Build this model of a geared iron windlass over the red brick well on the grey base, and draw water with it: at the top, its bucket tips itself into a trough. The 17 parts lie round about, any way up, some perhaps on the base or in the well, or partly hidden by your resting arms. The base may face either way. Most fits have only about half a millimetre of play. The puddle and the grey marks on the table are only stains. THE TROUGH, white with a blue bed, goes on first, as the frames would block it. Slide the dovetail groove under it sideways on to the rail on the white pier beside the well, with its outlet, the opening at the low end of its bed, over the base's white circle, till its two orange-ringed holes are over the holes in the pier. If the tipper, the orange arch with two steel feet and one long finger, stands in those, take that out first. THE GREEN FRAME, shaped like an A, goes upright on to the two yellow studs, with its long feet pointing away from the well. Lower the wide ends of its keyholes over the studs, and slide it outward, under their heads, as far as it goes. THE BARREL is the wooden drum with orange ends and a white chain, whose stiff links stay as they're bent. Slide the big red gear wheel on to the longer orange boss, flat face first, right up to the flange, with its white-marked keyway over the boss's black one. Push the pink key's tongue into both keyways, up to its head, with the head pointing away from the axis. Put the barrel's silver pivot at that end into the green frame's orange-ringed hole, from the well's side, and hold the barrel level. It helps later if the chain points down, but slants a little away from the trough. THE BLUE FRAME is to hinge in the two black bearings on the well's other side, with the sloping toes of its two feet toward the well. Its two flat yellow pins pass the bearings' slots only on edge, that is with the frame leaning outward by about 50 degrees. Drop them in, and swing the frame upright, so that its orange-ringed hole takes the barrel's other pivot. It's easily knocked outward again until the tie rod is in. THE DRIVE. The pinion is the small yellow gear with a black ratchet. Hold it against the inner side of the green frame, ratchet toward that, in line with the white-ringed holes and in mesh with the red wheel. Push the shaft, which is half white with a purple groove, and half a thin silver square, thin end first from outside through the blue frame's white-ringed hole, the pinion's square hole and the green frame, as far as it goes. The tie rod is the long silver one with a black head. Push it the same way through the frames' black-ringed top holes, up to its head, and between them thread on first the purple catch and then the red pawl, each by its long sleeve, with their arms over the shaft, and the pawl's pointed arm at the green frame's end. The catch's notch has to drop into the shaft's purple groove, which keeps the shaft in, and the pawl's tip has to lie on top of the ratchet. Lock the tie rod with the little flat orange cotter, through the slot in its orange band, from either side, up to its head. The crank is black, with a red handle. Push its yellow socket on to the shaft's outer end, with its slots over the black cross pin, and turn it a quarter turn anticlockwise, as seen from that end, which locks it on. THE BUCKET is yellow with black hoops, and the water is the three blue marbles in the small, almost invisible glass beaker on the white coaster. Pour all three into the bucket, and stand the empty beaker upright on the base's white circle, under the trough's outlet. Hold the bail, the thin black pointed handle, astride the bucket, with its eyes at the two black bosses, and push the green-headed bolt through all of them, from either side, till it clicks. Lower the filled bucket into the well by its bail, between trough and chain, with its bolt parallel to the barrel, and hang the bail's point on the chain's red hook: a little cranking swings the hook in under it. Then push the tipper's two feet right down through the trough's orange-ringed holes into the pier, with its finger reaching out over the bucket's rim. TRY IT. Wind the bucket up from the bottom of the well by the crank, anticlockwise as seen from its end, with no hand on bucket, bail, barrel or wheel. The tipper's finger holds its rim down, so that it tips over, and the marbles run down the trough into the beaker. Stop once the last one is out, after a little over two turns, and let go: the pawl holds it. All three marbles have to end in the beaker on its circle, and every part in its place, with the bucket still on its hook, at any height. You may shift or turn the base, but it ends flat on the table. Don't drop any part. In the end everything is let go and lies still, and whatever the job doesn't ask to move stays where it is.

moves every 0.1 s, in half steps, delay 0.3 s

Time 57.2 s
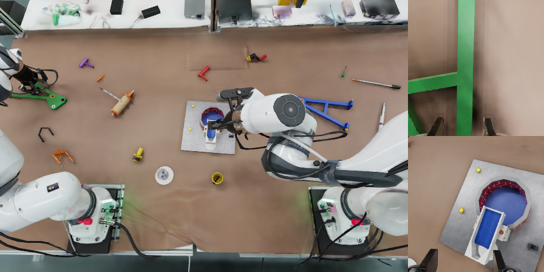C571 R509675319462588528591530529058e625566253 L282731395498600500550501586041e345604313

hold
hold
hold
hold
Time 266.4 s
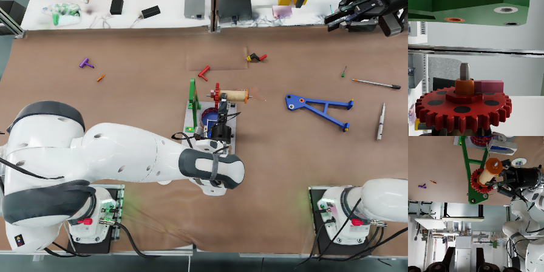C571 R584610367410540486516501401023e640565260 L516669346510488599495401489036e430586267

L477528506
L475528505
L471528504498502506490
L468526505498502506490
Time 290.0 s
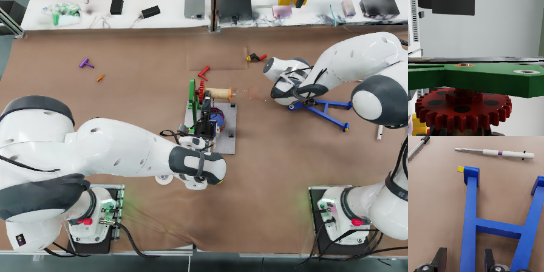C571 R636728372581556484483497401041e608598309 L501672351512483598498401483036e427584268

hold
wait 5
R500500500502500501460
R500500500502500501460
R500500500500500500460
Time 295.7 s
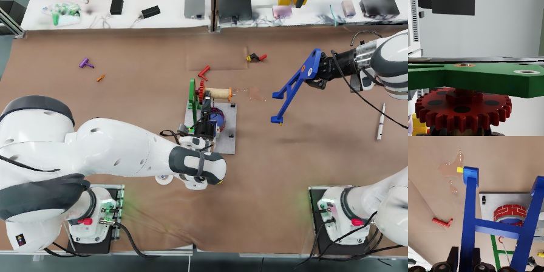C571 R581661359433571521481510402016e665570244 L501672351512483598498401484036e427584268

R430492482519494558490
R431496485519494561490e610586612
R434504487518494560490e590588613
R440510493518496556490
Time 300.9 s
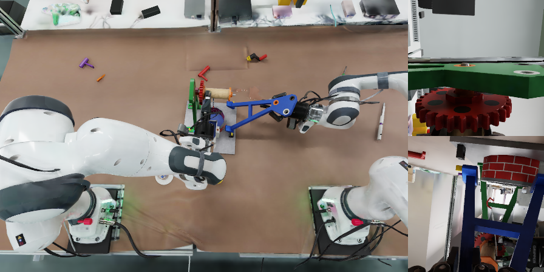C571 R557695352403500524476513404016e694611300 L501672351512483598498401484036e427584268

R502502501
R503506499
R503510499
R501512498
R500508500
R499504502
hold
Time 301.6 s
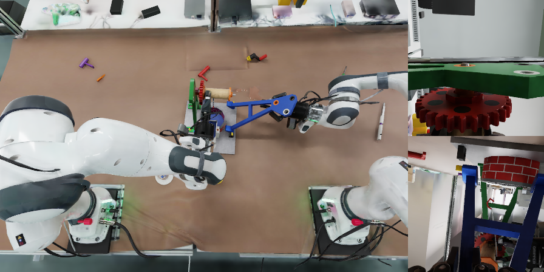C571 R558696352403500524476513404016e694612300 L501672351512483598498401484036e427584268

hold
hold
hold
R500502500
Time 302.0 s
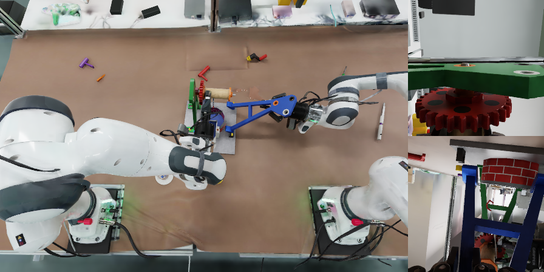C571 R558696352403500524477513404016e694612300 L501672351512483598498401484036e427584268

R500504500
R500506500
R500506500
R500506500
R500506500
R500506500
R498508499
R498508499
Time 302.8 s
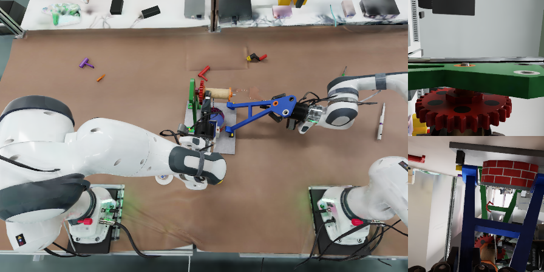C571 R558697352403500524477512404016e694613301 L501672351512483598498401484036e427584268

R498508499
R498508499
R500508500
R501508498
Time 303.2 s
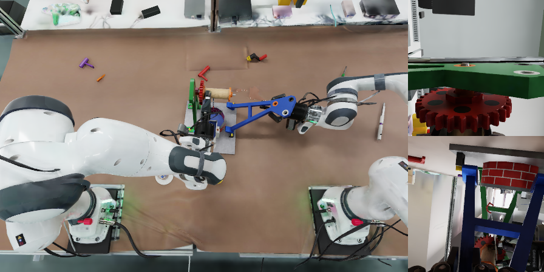C571 R558698352403500524476512404016e694614301 L501672351512483598498401484036e427584268

R501510498
R501508498
R501506498
hold
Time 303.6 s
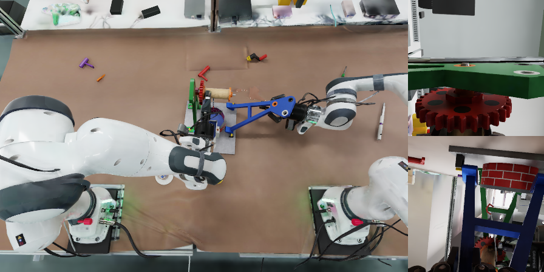C571 R557699352403500524476512404016e694615302 L501672351512483598498401484036e427584268

hold
hold
R501506498
R500510500
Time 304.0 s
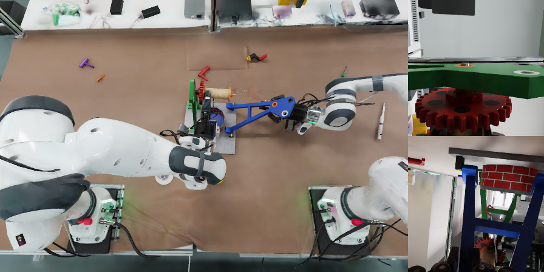C571 R557700352403500524476512404016e694615302 L501672351512483598498401484036e427584268

R500512500
R500512500
R500510500
R500510500
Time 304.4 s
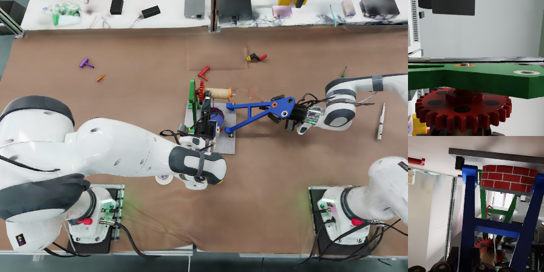C571 R557700352403500524476513404016e694615302 L501672351512483598498401484036e427584268

R500506500
R500504500
hold
hold
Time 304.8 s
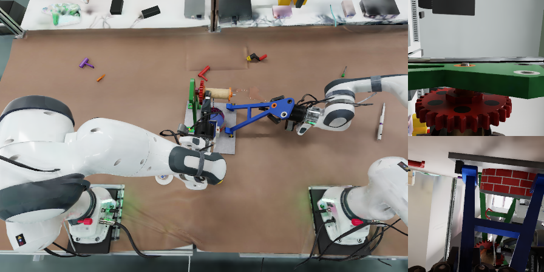C571 R557702352403500524476513404016e694616303 L501672351512483598498401484036e427584268

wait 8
R497500501499500494490
R494496501498500492490
R492492502498500489490
R489490502497502486490
R486488503496502481490
R486488500497502476490
R487490501495502472490
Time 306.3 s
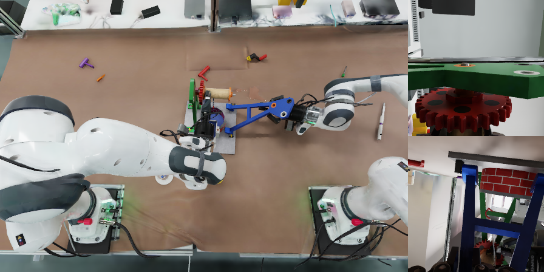C571 R557701352403500523477513404016e694616303 L501672351512483598498401484036e427584268

R490494501494502469490
R490494501495502465490
R487492501494502462490
R483492501495502461490
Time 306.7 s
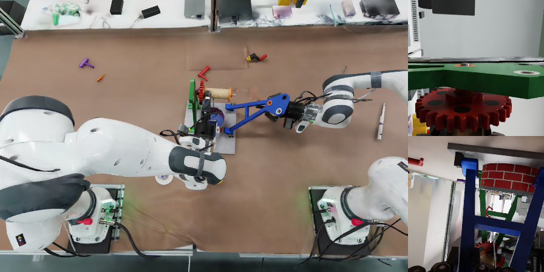C571 R553698353403505524477514404016e692613303 L501672351512483598498401484036e427584268

R483492501495500461490
R480492501496500459490
R478490500495500461490
R477492502495502461490
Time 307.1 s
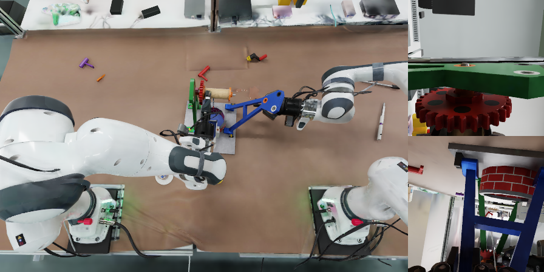C571 R550695353405518524479515404016e687606303 L501672351512483598498401484036e427584268

R477492502495502461490
R477494502495502461490
R476494501495504461490
R474494502495504461490
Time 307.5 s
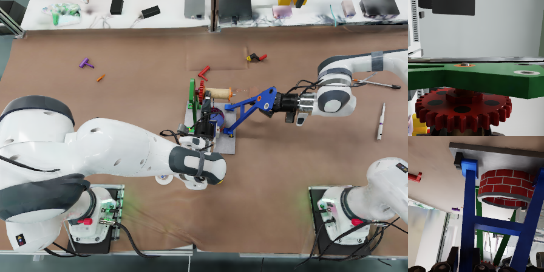C571 R545693353408531523482517403016e679597302 L501672351512483598498401484036e427584268

R476494501495504461490
R477496502496504463490
R480498501496506466490
R488500499498506474490
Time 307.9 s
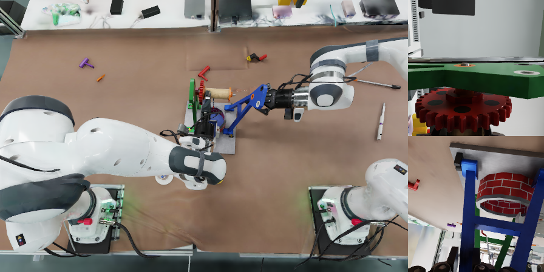C571 R540691354413545522485518403016e669590302 L501672351512483598498401484036e427584268

R493500500498506477490
R496500499498506477490
R498502499498506482490
R496500499497506479490
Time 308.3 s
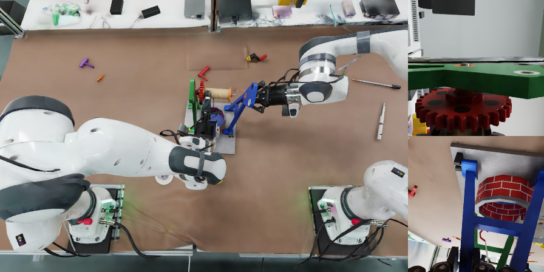C571 R536690354419555521488519403016e660586302 L501672351512483598498401484036e427584268

R494500501497506479490
R497500501498506482490
R502500501498506484490
R507502500498506489490
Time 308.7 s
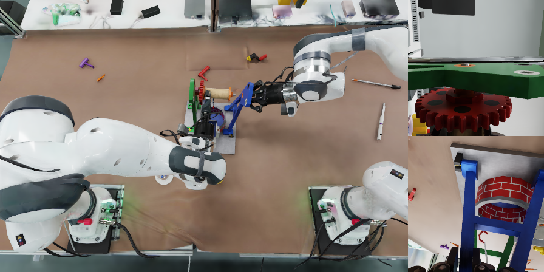C571 R534690354422559520489519402016e656585303 L501672351512483598498401484036e427584268

R510502499498506492490
R510502499498506492490e477478477
R510502499498506492490
R510502499498506492490
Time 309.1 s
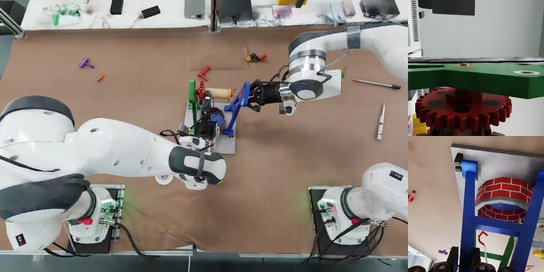C571 R533690354424562520490519402016e654585303 L501672351512483598498401484036e427584268

R511502498500506493490
R511502498500506493490
R511502498500506493490e478478478
R509502497500504493490e480480479
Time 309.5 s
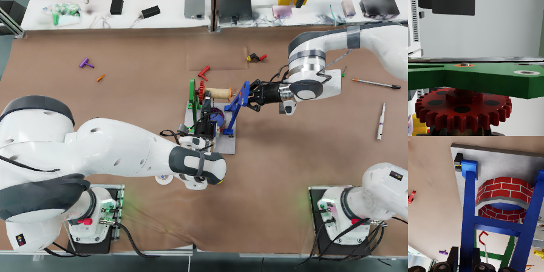C571 R533690355424562520490519402016e654585303 L501672351512483598498401484036e427584268

R511502498500504493490
R511502498500504493490
R511502498500504493490
R511502498500504493490
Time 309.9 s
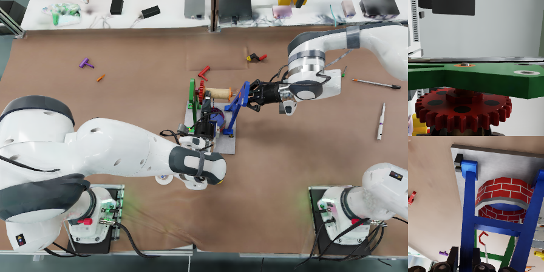C571 R533690355425563520489519402016e653585303 L501672351512483598498401484036e427584268

R511502498500504493490
R509502497500504493490
R509502497500504493490
R507502497
R506502499
R506502499
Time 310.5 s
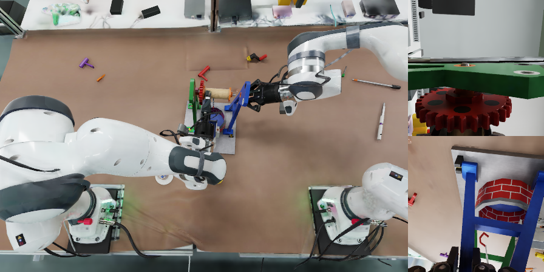C571 R533690355426564521489519403016e652584302 L501672351512483598498401484036e427584268

R504502501
hold
hold
R500502500
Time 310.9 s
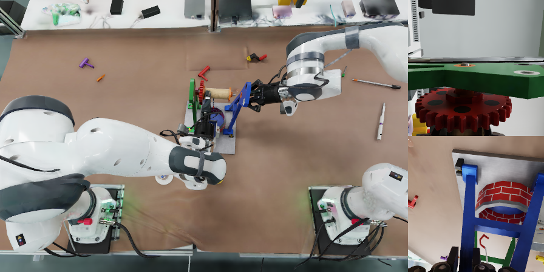C571 R533690354427565522488520403016e650582300 L501672351512483598498401484036e427584268

R497502501499500497490
R496502499499500494490
R493502500499500494490
R490502501499500494490
R489502502499500494490
R489502502499500494490
R489502502499500494490
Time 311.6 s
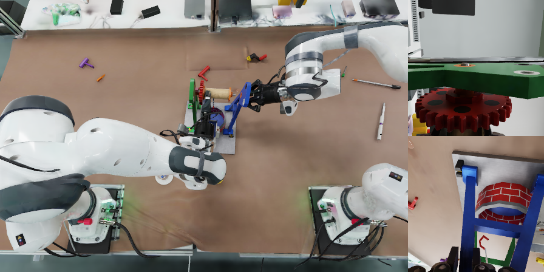C571 R533690354429567522488520403016e650582300 L501672351512483598498401484036e427584268

R488502504499498494490
R486502503497498493490
R486502503499498494490
R483502503498498496490e498526532
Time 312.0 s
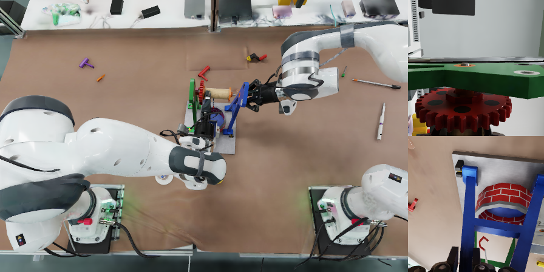C571 R532690354431569522489520403016e648582301 L501672351512483598498401484036e427584268

R482502505497498498490
R482504505497496498490
R481504504497496498490
R479504506497496498490e503538543
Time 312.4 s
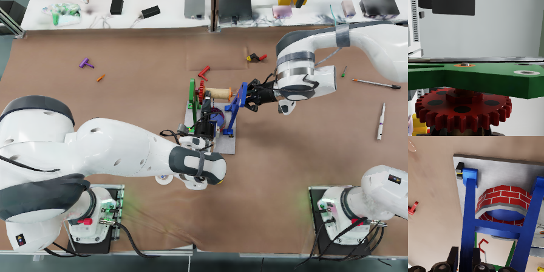C571 R532690354434572523489521403016e645582302 L501672351512483598498401484036e427584268

R479504506
R478504504496496499490
R478504504496496499490
R477504506496496499490
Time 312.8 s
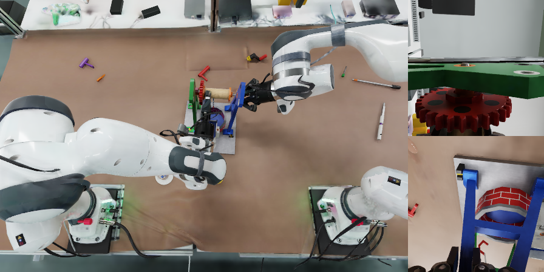C571 R531689354437574523489521403016e644583303 L501672351512483598498401484036e427584268

R477504506496496499490
R477504506496494499490
R479504506496494499490
R479504506496494502490e504534537
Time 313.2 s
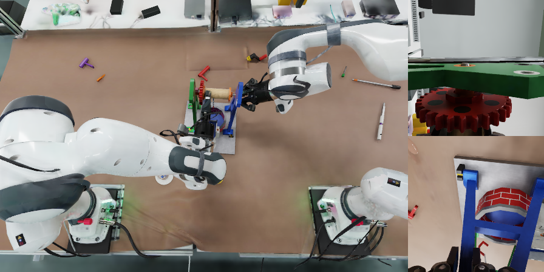C571 R530689354440576523490521403016e642584304 L501672351512483598498401484036e427584268

R481504504497494505490e506530531
R483504503497494505490
R483504503497494505490
R483504503497494505490
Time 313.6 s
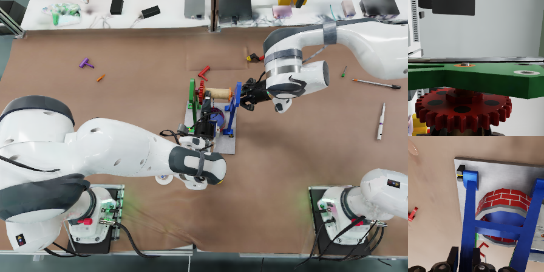C571 R529690354442578523490521403016e641586306 L501672351512483598498401484036e427584268

R483504503497494505490
R483504503497494505490
R483504503497494505490
R484504502497494505490
R487502501497496505490
R490502501497496505490
R493502500
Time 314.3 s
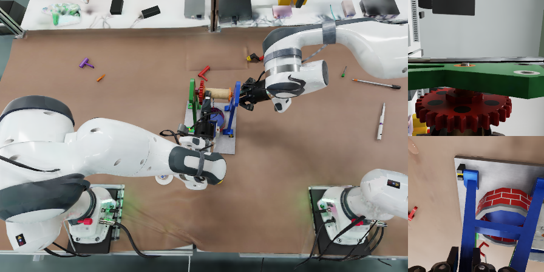C571 R529690355442578523490521403016e641586307 L501672351512483598498401484036e427584268

R494504498
R494504498
R494504498
R494504498
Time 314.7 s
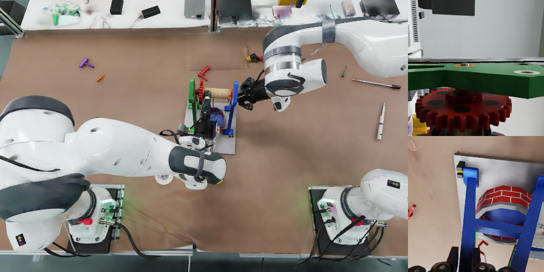C571 R528690355441578522491520403016e641588309 L501672352512483598498401484036e428584268

R494504498
R494504498
R494504498
R494504498
R494504498
R494504498 L501500498506500499490
R494504498 L501498498510500499490
R494504498 L501498498516500498490
R496504499 L501498498520500499490
R496504499 L504500498524502497490
R496504499 L506500499526502498490
R496504499 L506500499527502499490
R496504499 L506500499527502499490
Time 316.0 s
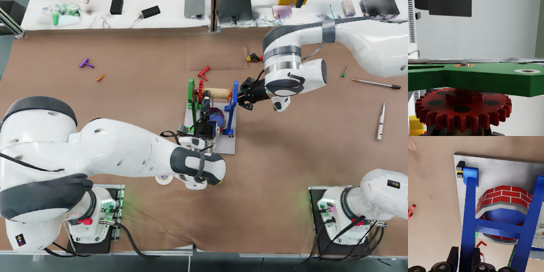C571 R528690355441578522491520403016e641588309 L500672352511481598498402481036e428585268

R496504499 L506500499521502497490
R496504499 L506500499516502498490
R496504499 L506500499512502501490
R496504499 L506500499510502499490
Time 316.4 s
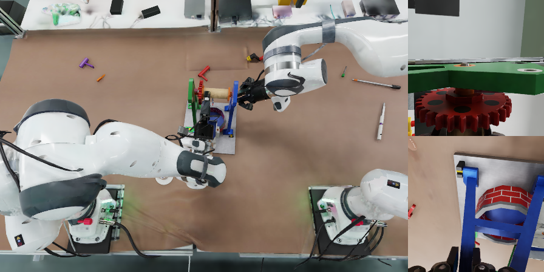C571 R528690355441578522491520403016e641588309 L500672352511472596497404473036e432589269

R496504499 L506500499508502498490
R496504499 L506500499508502498490
R496504499 L506500499507502500490
R496504499 L506500499507502500490
R496504499 L506500499507502500490
R496504499 L506500499507502500490
R496504499 L506500499507502500490
R496504499 L506500499507502500490
R496504499 L506500499507502500490
R496504499 L506500499
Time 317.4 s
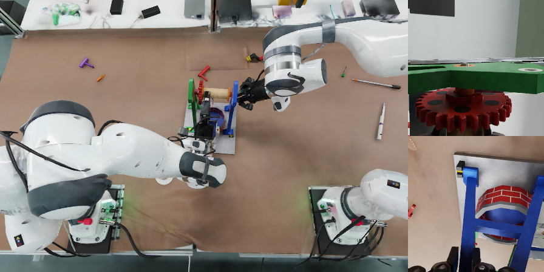C571 R528690355441578522491520403016e641588309 L500672352511469594497405469036e434591269

R496504499 L506500499
R496504499 L506500499
R496504499 L506500499
R496504499 L506500499
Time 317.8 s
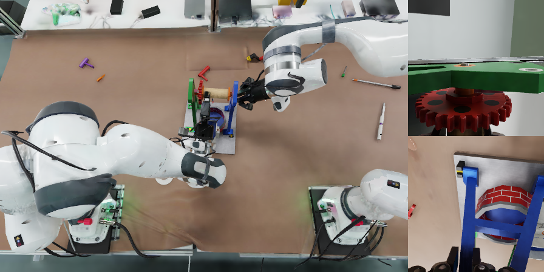C571 R528690355441577522491520403016e641588309 L500672352511466593497406466036e435592270

R496504499 L506500499
R496504499 L506500499
R496504499 L506500499
R496504499 L506500499
R496504499 L506500499
R496504499 L504500498
R496504499 L503500499500500500528
R496504499 L503500499500500500528
R496504499 L503500499500500500528
R496504499 L499504502497500501521
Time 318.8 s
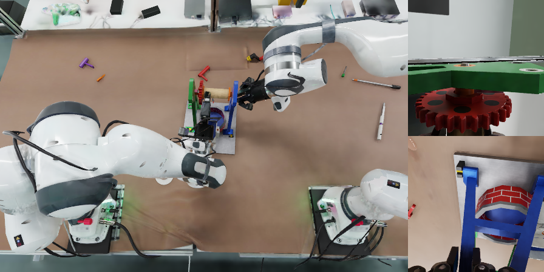C571 R528690355441577522491520403016e641588309 L501672352511465593497406466036e436592270

R496504499 L492514509494498501509
R496504499 L487518516493498503500
R496504499 L487518516493496503500
R496504499 L487518516493498503500
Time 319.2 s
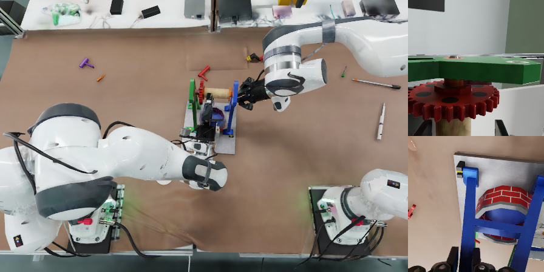C571 R528690355441578522491520403016e641588309 L503670350512463592495407463064e436592269

R496504499 L487518516493498503500
R496504499 L487518516493498503500
R496504499 L487518516493498503500
R496504499 L487518516493498503500
R496504499 L488518514493498503500
R496504499 L488516511494498501500
R496504499 L490512508
R496504499 L491510506
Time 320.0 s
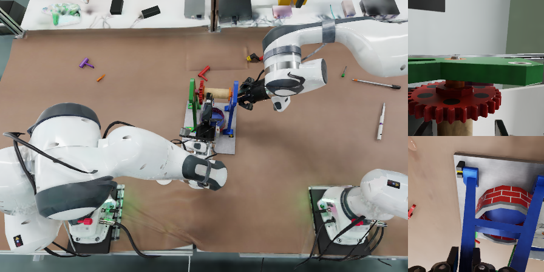C571 R528690355441578522491520402016e641588309 L502670350512464592496407464064e436592269

R496504499 L492510504
R496504499 L492510504
R496504499 L492510504
R496504499 L491508503
R496504499 L492506502
R496504499 L494504501
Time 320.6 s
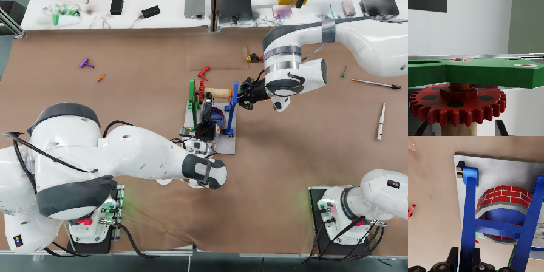C571 R528690355441578522491520402016e641588309 L502671351512464593496407465064e436592269

R496504499
R496504499
R496504499
R497502501499500502490 L498500489
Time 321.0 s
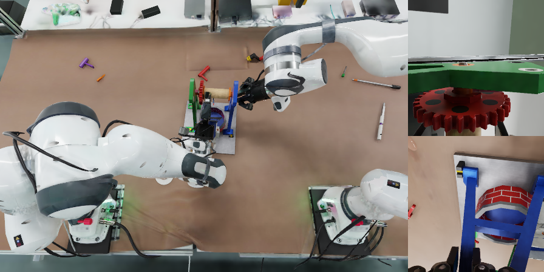C571 R528690355441578522491520402016e641588309 L501672352512465593497406465064e436592269

R502500501500500500490 L496500481
L496498473
L491496470
L488490468
L486488467
L485484461
L486484457
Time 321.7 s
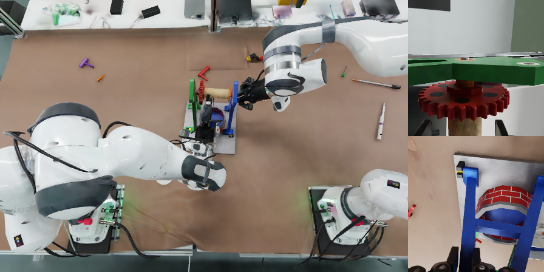C571 R528690355441578522491520402016e641588309 L502673349514466593497406466064e436592269

L485482447
Re493492493 L484480441
Re493492493 L482480440
L481482456
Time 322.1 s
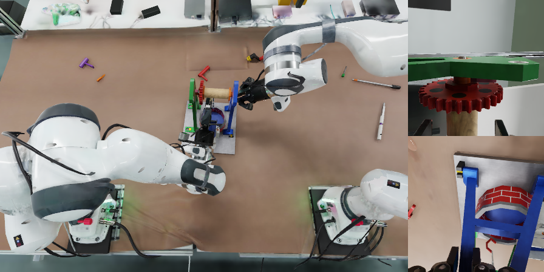C571 R528690355441578521491520402016e641589309 L502673345514467593496406467064e436592268

L481482463503494499500
L481484471503494499500
L481484471503494499500
L482484469503494499500
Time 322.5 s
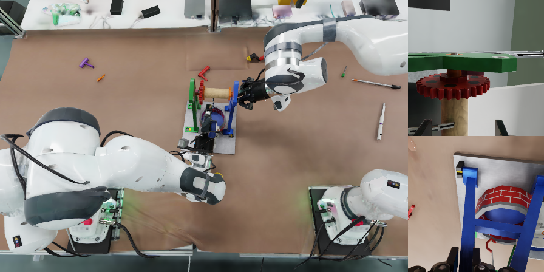C571 R528690355441578521492520402016e641589309 L502672339514467593496406467064e436591265

L483484467503494499500
L483482467503494499500
L485482468503494499500
L483484474503494499500
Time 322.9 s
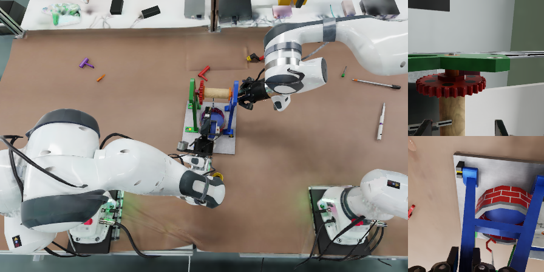C571 R528690355441578521491520402016e641588309 L501672336514467593496406467064e435590264

L485484480503494499500
L486484486503494499500
L484484487503494499500
L484486487503494499500
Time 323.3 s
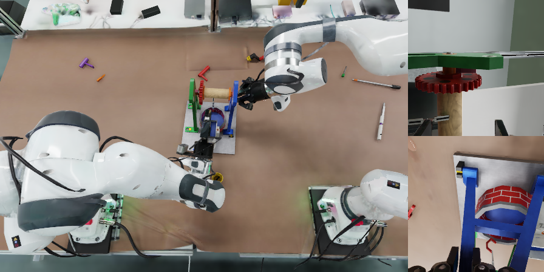C571 R528690355441578521491520402016e641588308 L501672333514467593496406467064e435590263

L484486487503494499500
L484486487503494499500
L484486487503494499500
L486486488503494499500
L491488489
L494490491
L495494497
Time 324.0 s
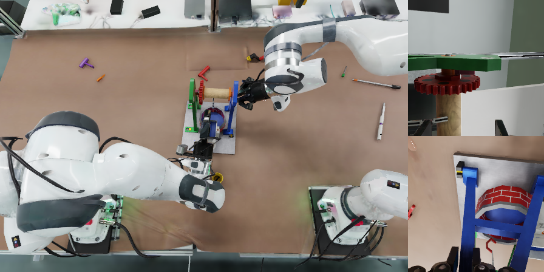C571 R528690355441578521491520402016e641588308 L500671333513466593496406467064e435590263

L494494498
L494496498
L494496498
L496496499
